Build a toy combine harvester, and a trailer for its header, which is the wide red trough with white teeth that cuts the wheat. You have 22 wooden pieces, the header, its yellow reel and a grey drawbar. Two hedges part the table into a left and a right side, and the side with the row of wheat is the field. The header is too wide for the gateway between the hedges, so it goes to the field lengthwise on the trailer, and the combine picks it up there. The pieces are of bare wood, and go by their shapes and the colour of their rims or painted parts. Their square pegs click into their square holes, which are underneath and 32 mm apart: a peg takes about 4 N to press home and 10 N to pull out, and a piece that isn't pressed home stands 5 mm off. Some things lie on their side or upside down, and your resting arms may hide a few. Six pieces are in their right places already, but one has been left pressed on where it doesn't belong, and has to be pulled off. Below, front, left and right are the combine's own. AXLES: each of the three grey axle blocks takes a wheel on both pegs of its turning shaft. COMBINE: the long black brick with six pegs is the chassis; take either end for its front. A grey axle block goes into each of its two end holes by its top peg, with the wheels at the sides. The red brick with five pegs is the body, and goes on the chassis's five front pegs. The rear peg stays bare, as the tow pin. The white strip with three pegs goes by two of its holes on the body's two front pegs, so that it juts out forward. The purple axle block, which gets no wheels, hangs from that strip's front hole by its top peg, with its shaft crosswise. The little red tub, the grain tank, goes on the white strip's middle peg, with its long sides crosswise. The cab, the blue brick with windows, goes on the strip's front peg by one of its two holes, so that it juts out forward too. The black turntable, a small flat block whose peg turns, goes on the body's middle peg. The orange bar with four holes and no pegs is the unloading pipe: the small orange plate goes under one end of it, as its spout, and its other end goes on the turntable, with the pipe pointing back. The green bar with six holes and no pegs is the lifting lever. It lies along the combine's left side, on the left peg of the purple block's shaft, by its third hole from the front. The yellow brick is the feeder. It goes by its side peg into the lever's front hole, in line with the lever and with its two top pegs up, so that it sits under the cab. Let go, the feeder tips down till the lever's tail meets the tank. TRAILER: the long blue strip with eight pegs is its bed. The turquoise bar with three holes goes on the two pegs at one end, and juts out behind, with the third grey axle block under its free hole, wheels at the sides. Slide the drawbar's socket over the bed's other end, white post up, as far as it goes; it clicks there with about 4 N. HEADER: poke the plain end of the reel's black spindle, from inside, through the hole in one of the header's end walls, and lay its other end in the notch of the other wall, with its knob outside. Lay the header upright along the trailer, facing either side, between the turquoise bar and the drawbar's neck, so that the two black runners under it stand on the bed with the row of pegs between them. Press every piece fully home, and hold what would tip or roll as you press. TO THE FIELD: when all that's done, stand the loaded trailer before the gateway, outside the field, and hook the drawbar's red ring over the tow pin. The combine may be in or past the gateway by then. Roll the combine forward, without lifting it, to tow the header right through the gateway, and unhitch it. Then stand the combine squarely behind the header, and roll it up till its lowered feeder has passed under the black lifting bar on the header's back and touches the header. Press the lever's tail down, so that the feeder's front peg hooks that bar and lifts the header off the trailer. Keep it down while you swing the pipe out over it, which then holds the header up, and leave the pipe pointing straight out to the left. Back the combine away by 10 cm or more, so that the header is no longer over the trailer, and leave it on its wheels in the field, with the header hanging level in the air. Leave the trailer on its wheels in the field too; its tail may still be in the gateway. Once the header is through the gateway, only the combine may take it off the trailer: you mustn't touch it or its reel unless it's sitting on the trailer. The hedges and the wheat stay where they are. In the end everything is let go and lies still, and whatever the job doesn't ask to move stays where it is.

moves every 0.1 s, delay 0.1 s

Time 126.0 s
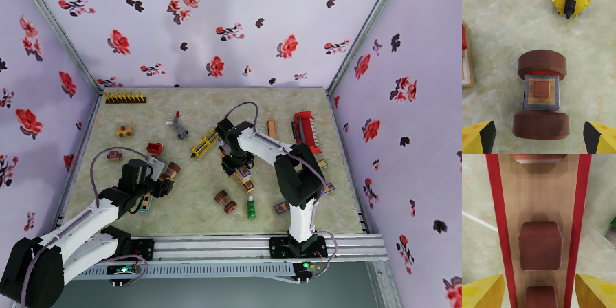C561 R509718356501600500583499556043 L439714345531572562589501454067

R501500500500500500468
R501500500500500500470
R501500500500500500470
R501500500500500500470
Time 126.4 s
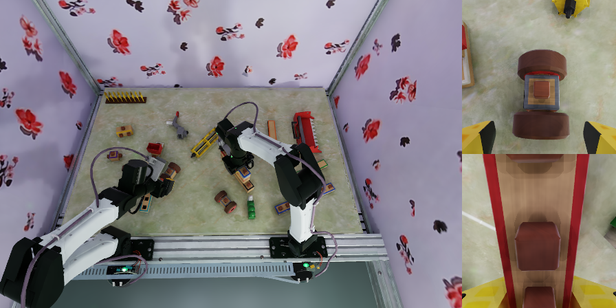C561 R509718356501600500583499556031 L439714345531572562589501454067

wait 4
R501493500 L492488502498497501500
R501486500 L484476504496493501500
R501477500 L471468507493487502500
R501468500 L460472506488483503500
R499457500500502501490 L458493500484483504500
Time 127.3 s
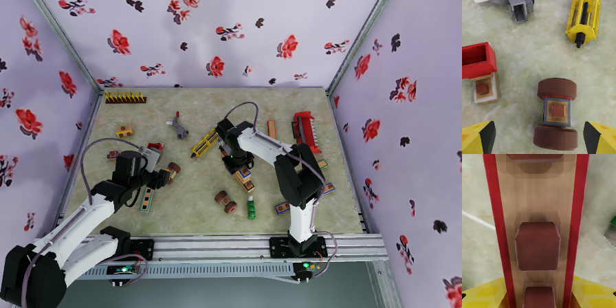C561 R509717356502600499583499556031 L435702350527570566592501461067

R496451500501503501490 L462511495481484504500
R486451495500510501490 L475524488482490503500
R477453489500517501490 L485523486486494503500
R469463484499522501490 L492516487490496502500
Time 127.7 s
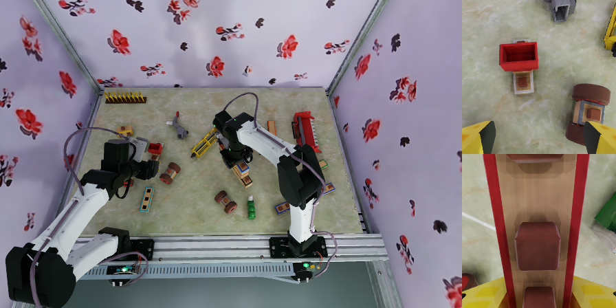C561 R505705357500600502586499551031 L426699353517576562597500474067

R467475481497526500490 L494512490492497502500
R468488480496528499490 L494511491493497502500
R467492480496530499490 L494511492494497502500
R466494480497531500490 L494510492494497501500
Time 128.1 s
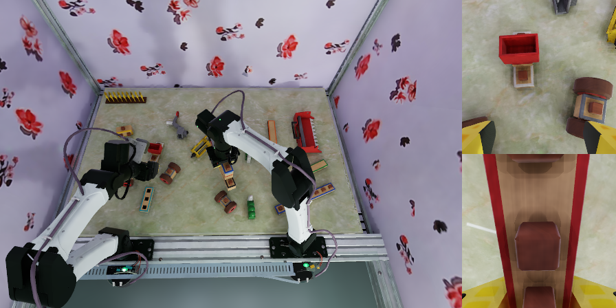C561 R494702353500600502594500534031 L426700352516577561597500474067

R465495481497531501490 L495510493494497501500
R468502482498529501490 L495510493494497502500
R472506483497526501490 L494510493494497502500
R476507485498522501490 L494510493494497502500
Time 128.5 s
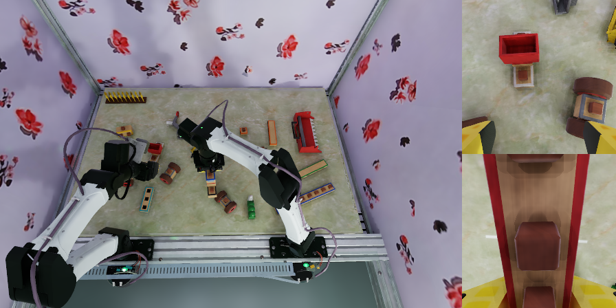C561 R483705347501600500600499509031 L426700352516577561597500474067

R481501492499517502490 L495510493494497501500
R483500497500513504490 L495510493494497501500
R485500501501509505490 L495510493494497502500
R486502501501507505490 L494510493494497502500
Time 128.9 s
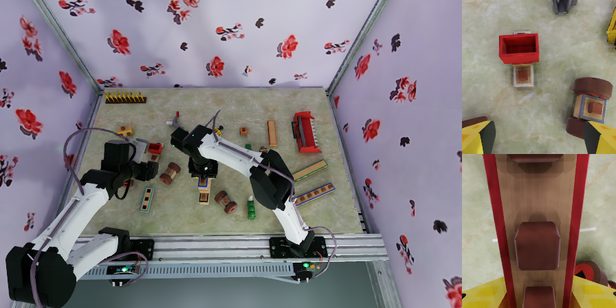C561 R479709344503600498600497492031 L426700352516577561597499475067

R487504499501505504490 L494510493494497502500
R489506497500504502490 L495510493494498502500
R491507496499503502490 L495510492494498502500
R492507497499503502490 L495510493494497502500
